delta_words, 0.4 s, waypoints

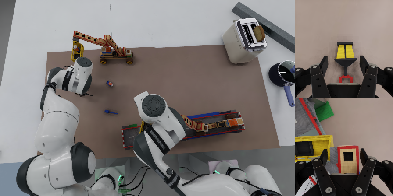R 12 726 65, -3 100 -2, 26 2 97, 67. L -460 907 267, -46 87 -17, -33 1 95, 64. Camera 934, 1 97 23, 100 -1 0

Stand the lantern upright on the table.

R open 1 L left 2 down 4 away 2 tipleft 1 open 1
